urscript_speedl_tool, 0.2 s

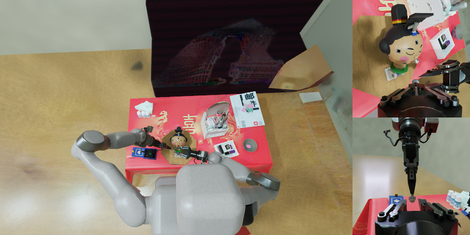R -36 1287 322, -94 20 26, 24 -11 96, 24. L -64 1280 329, 66 74 -8, 71 -66 -26, 4. Camera 1491, -2 91 41, 100 2 0

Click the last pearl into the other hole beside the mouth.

speedl(in_tool([0.003, 0.001, 0.022, 0.00, 0.00, 0.00]), a=5) # right
rq_move(190) # right
speedl(in_tool([0.000, 0.000, 0.000, 0.00, 0.00, 0.00]), a=5) # left
rq_move(255) # left
